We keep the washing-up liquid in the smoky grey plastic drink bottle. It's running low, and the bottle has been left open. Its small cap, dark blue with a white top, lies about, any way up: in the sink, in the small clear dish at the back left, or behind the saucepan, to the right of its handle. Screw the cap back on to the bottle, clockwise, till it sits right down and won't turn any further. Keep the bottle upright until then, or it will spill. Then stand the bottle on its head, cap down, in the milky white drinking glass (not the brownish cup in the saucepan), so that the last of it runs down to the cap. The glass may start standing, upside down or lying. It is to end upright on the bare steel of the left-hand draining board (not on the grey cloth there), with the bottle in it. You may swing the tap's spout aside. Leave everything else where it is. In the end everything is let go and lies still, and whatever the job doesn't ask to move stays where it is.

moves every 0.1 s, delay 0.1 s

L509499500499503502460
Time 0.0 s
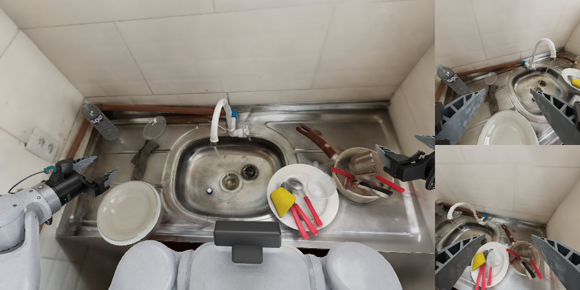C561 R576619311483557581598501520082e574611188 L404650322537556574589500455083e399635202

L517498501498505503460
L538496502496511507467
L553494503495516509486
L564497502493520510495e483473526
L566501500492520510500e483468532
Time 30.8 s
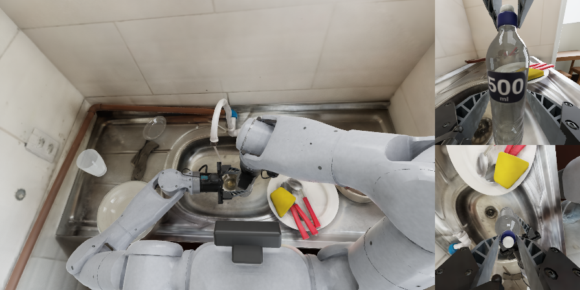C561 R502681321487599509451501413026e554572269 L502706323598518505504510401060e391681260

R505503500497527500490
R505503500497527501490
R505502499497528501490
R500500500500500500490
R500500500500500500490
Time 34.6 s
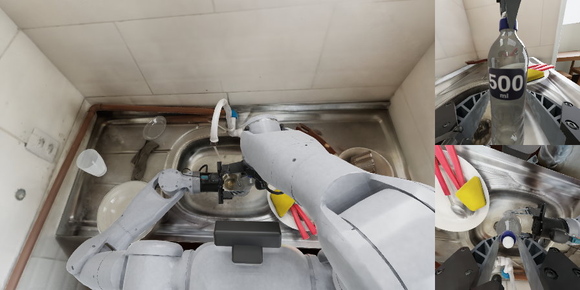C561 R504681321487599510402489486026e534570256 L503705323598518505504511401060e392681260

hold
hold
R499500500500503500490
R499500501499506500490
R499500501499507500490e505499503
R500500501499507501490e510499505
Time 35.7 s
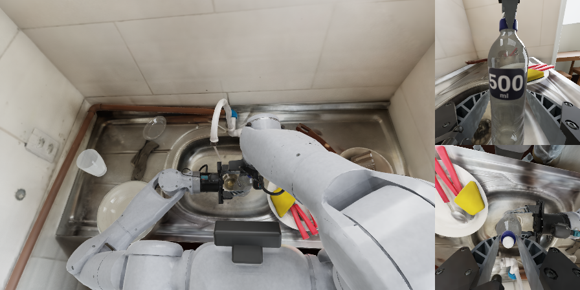C561 R504681321488599509401488496026e534570257 L503705323598518505503510401060e392681260

hold
R500500500500500500514
R500500500500500500507
R500500500500500500505
R498499501 L501498497
R498499501 L501498497
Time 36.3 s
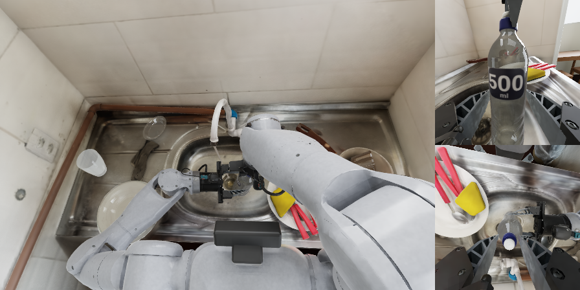C561 R505681320488599509401489496033e534570257 L502706324598518506504510401060e391681260

R499499501 L501499498
hold
R499500501501500503500
R498500501502500505500
R500500499501500504467
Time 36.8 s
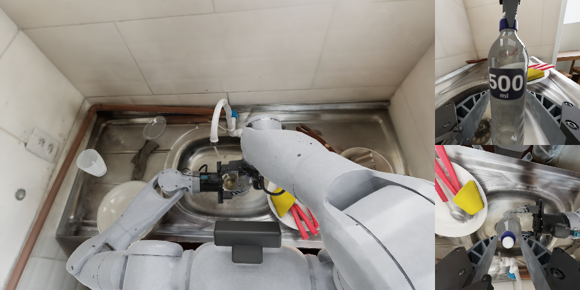C561 R504681321486599510401486496033e535570257 L502705324598518506504510401060e391681260

R500500499501500502467
R500500500500500501475
R500500501500500500475
R500500501500500500475
hold
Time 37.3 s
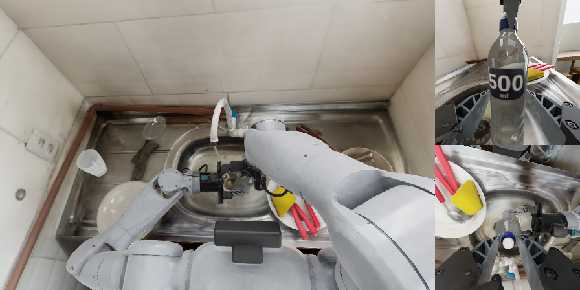C561 R504681320484598510401484495026e537569257 L502705324598518506504510401060e391681260

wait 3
R500500500500503501490
R500500500499506501490
R500499500499507501490
R500500500500500500490
R500500500500500500490
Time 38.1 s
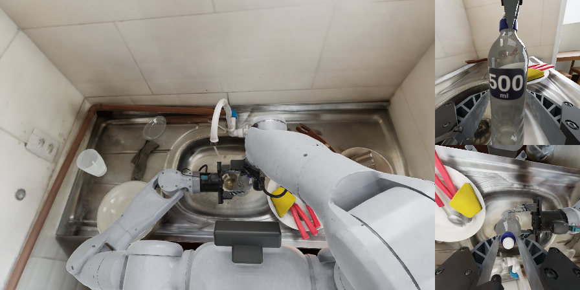C561 R504681321483598510401483501026e536570257 L502705324598518506504510401060e391681260

hold
hold
hold
hold
R500500500500500500525
R500500500500500500525
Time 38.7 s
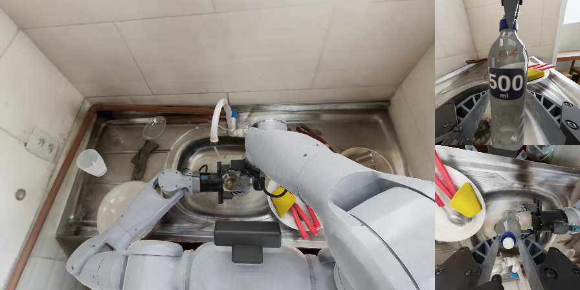C561 R504681321483598510401483502028e536570257 L502705324598518506504510401060e391681260

R500500500500500500520
hold
hold
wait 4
R501495499
R501491499
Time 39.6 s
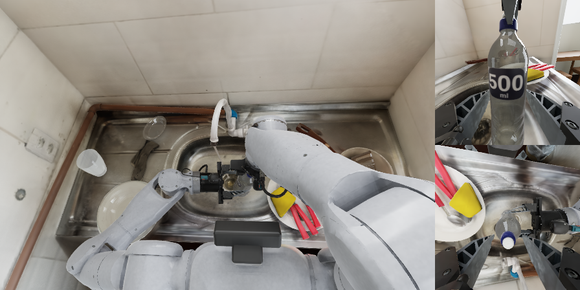C561 R504681320483598510401483502049e536569256 L502705323598518505504510401060e391680259

R505481499 L497494500
R508473498 L494487499
R523470498499501497500e529496486 L485477497501499501490
R538472498498501494500e536497489 L479470496502499501490
R541475498498501495500 L471475494506497504490
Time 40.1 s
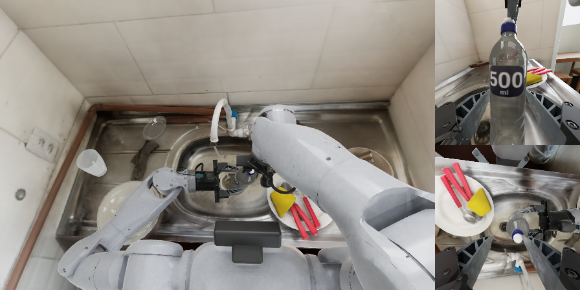C561 R512671319488599508401488502049e542568250 L499698323598517507505511401061e388672259

R539478498498501495500 L466482491510494506490
R529484498499500496500e528501495 L466489489510494507490e483354526
R518489500e530502501 L470495486509497508490
R504495499 L459493490514496512490e522380516
L452487494519495514490
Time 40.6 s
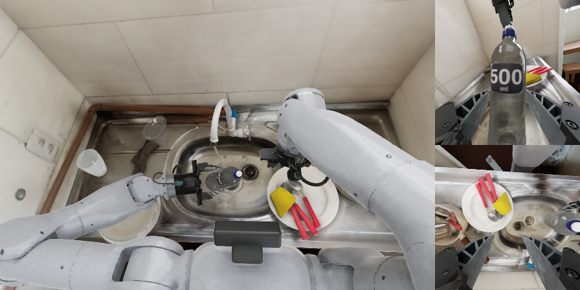C561 R527663318495600506400495503049e555569247 L483688321596520520513531406060e381626262

Re516502508 L448478503526494514490
Re521503510 L446474507531494516490
R498501499 L448471513534495517490e513483439
L451471517534497517490e507501439
L454471522535497518490
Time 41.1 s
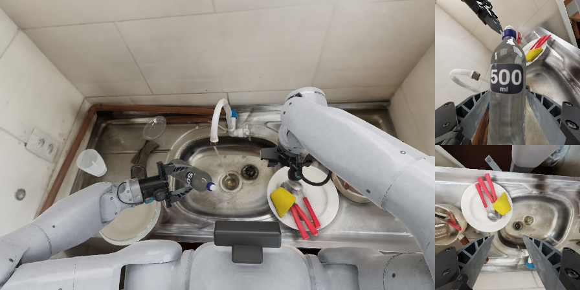C561 R527662318494600506400494503049e561569249 L459677322587530539503575434060e390601245

Re522505511 L455473524535497519490
Re525506513 L458474524534498520490
R497500499 L458475526533498520490
L458476526533498521490
Re516505509 L458478526532498522490
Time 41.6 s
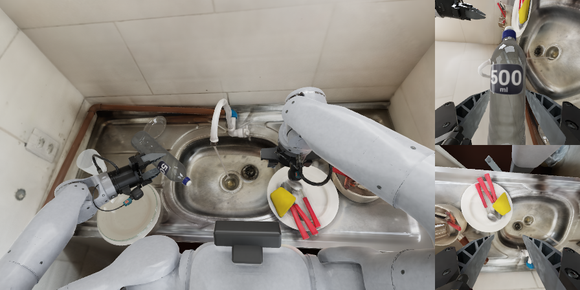C561 R527663318494600506400494503049e566571251 L437666333575530558471595488060e391609226

Re519506511 L457480525531497523490
L456481525530496524490
L453484524529495525490
L451486523528493525490e496516497
Re515506510 L445490521526490526490
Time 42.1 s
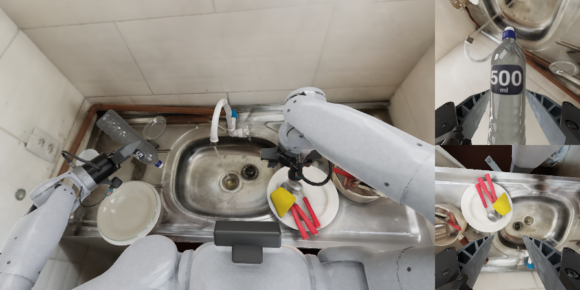C561 R527663318494600506400494503049e570572253 L415659345559524577432566531060e389617222

Re517507511 L441491519524488526490
L436496514520484524490
L434501510518482522490
L433506504515481518490
Re511506508 L433508500512479515490
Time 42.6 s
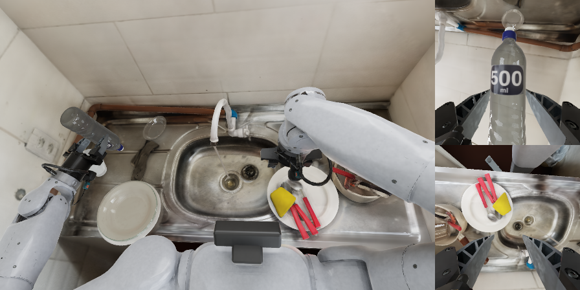C561 R527663318494600506400494503049e573573255 L384657353527511596405517525060e388621222

Re512506509 L436511495509479511490
L440512492508480507490
L456510493505486504490
L473507495503491502490
Re507504506 L487501497503496502490
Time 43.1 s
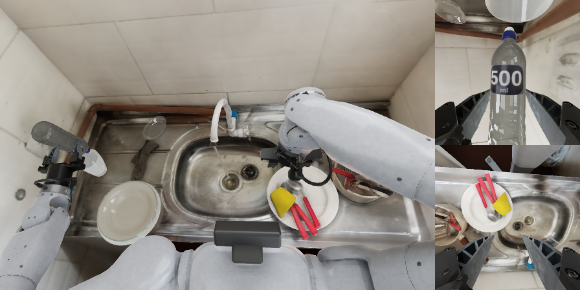C561 R527663318495600506400494503049e576575256 L356663351495500600400501495060e386624224

Re506504506 L495499499
L499497500e500496502
L500497500e500495502
L500497500
L500497500
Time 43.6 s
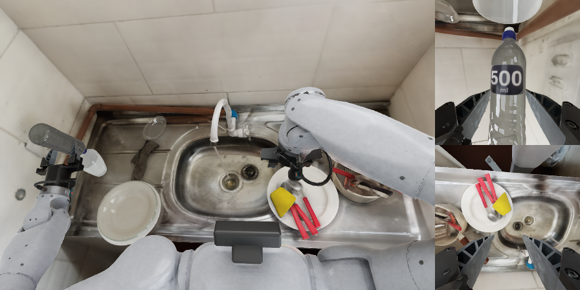C561 R527663318495600506400494503049e577576257 L354663351493499600400500493060e386624225

L500497500
L500498500
hold
hold
hold
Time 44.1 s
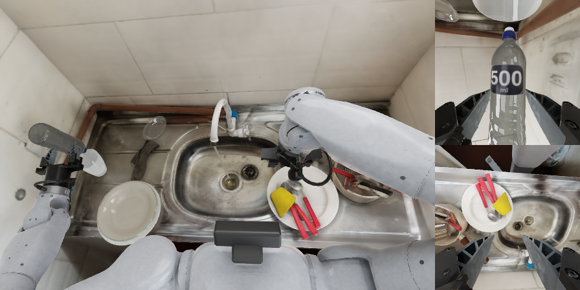C561 R527662318495600506400495503049e578576257 L354663351493498600400499493060e386623225

L499501500497500499490
L499502500494500498490
L499503501487500498490
L499505502482500497490
L499509501484500498490
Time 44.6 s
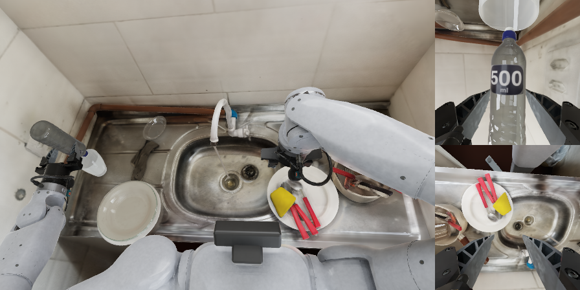C561 R527662318495600506400495503049e578576257 L354665351493513599400502493060e387621224

L499516501487500499490
L499531500492500499490
L499538500
L500541499
L500535499
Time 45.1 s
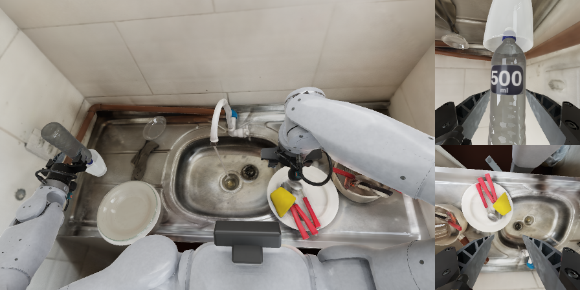C561 R527662318495600506400495503049e578576257 L354677352494527596400502493060e386620227

L499523499
L500516499
L499507500
L499504499
L499502499
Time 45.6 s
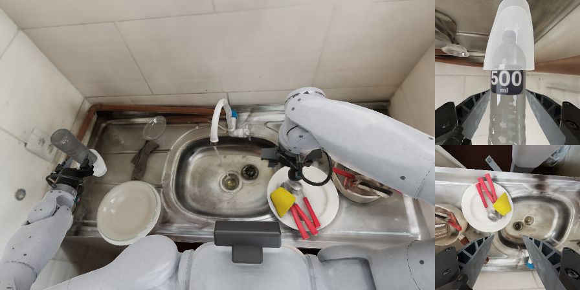C561 R527662318495600506400495503049e578576257 L354685352494527596400503493060e384622231

L499502499
L499502499
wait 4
L499502500
L499503500
L499504500
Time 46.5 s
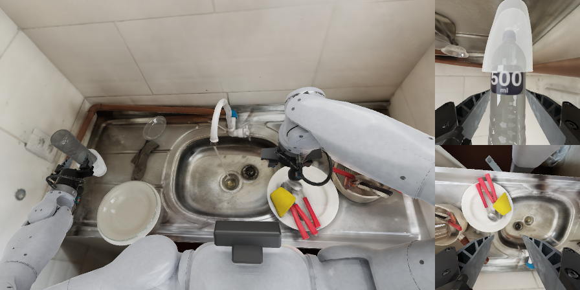C561 R527662318495600506400495503049e578576257 L353686351494527596400503493060e384622231

L500504500
L500503500
L500503500
L500504500
L501504500
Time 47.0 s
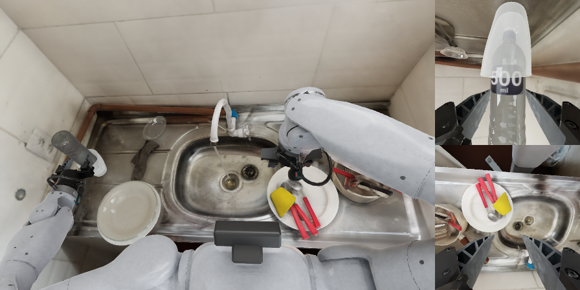C561 R527662318495600506400495503049e578576257 L353687351494527596400502493060e383623232

L501504500
L500504500
L500504500
L500504500
L500504500
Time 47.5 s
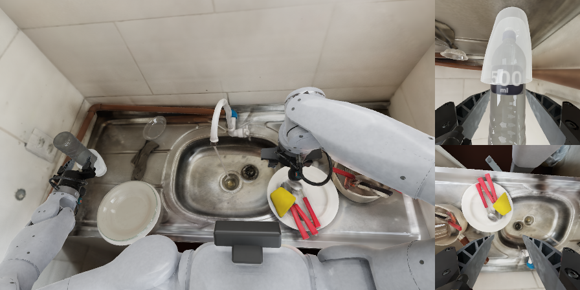C561 R527662318495600506400495503049e578576257 L353689351494527596400503493060e383624232

L500504500
L500503500
L500503500
L500504500
L500504500
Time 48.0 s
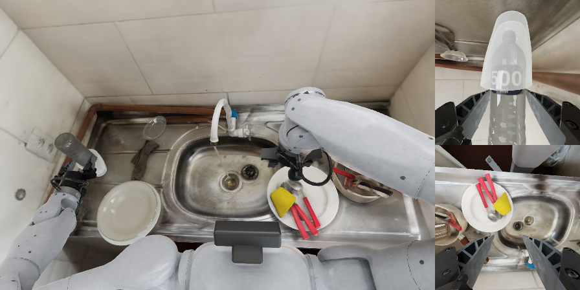C561 R527662318495600506400495503049e578576257 L353691351494527596400503493060e383624233

L500505500
L500506499
L500506499
L500508499
L500500500500500500490
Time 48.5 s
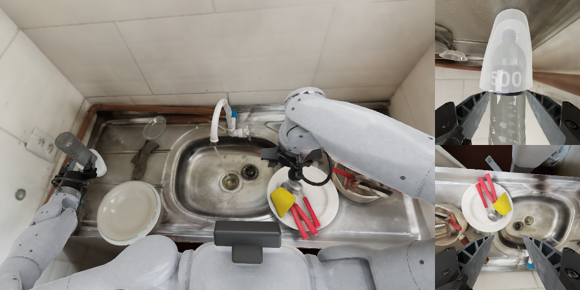C561 R527662318495600506400495503049e578576257 L353691352494526596400502493060e382625234

L500500500
hold
hold
L500501500500500500523
L500501500500500500523
L500501500500500500519
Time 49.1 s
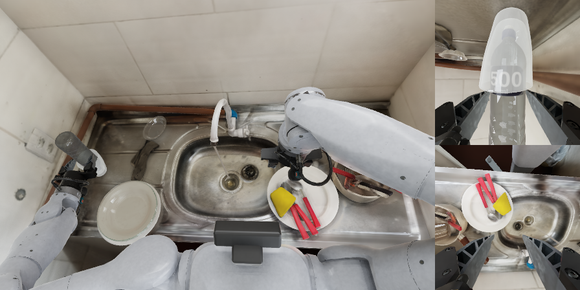C561 R527662318495600506400495503049e578576257 L353691352494525596400502493070e382625234

hold
hold
hold
hold
hold
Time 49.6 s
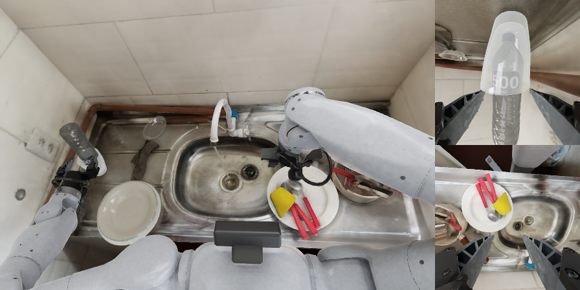C561 R527662318495600506400495503049e578576257 L353691352494526596400502493081e382625234

hold
L501498494
L501496488
L501492475
L502489465
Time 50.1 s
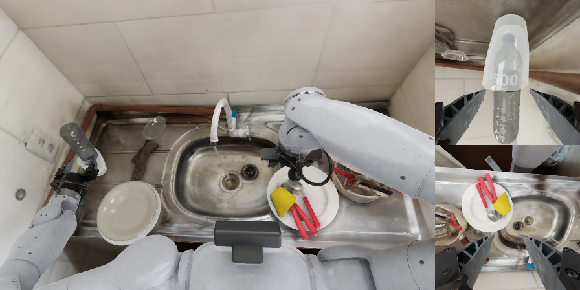C561 R527662318495600506400495503049e578576257 L354690349494525597400502493081e383623232

L501488459
L501487459
L500491470
L500494480
L501497491
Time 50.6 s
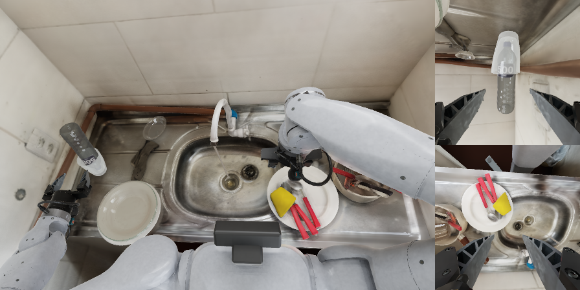C561 R527662318495600506400495503049e578576257 L354684333494525597400502493081e390616221

L500499496
hold
hold
hold
hold
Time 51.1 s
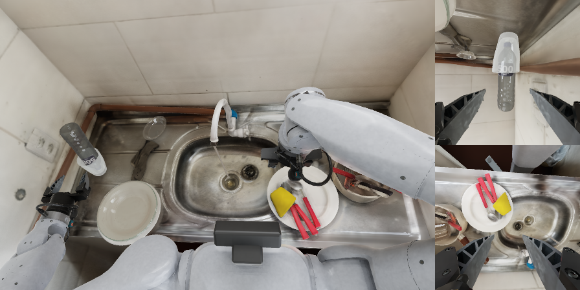C561 R527662318495600506400495503049e578576257 L354684331494525597400502493081e391615220

hold
hold
hold
hold
hold
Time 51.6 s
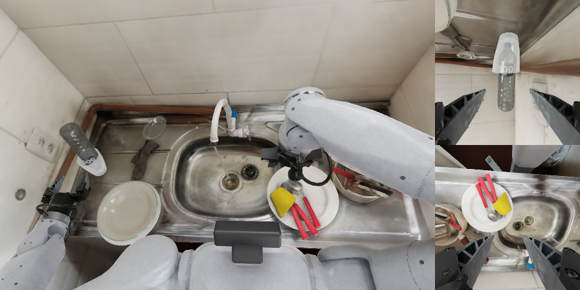C561 R527662318495600506400495503049e578576257 L354684331494525596400502493081e391615220

hold
hold
hold
